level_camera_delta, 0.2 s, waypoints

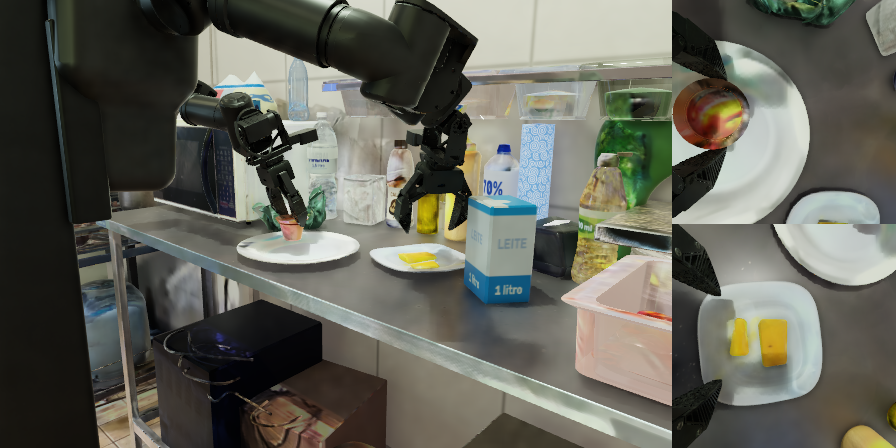R 190 260 1000, -7 97 24, 96 0 28, 95. L -98 268 1163, 29 94 18, 52 0 -85, 78. Camera 327, 0 22 98, 100 0 0

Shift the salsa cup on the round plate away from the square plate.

R500500500 L478502492499498500489
